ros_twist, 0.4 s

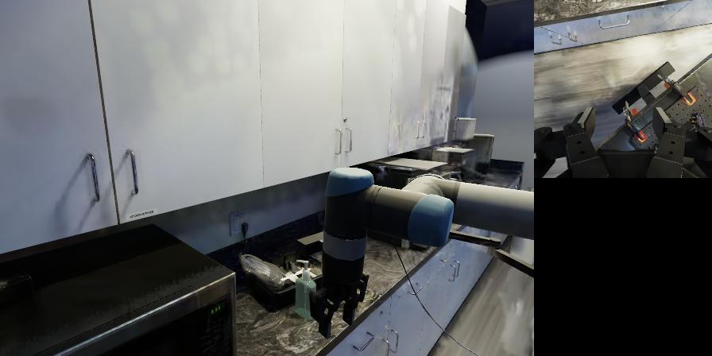R 343 -2 320, 2 -3 -100, -66 -75 1, 55. Camera 351 542 729, 23 -95 -22, -97 -24 0

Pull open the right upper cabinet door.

twist: {linear: {x: 0.237, y: -0.014, z: 0.155}, angular: {x: -0.50, y: -0.61, z: 0.17}}
gripper: {position: 0.038}
